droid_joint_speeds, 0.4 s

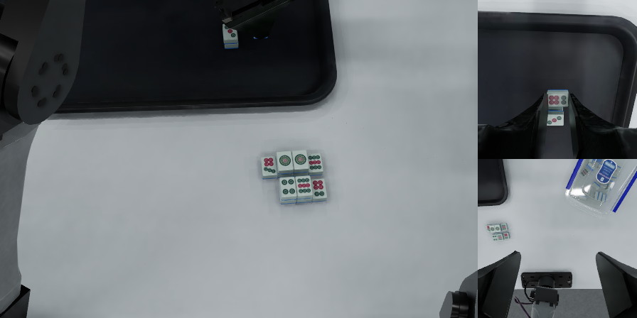R joints -11 85 111 -88 -5 -9, 271 -275 314, 49 0 -87, -1 -100 0, 87. L joints -28 122 95 -42 27 52, 387 -37 50, 6 -54 -84, -100 -8 -1, 23. Camera -114 -1 717, 43 -1 -90, 0 -100 1

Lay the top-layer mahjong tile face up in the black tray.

[0.00, 0.00, 0.00, 0.00, 0.00, 0.00, 0.00, 0.00, 0.03, -0.06, 0.09, 0.00, -0.02, 0.86]
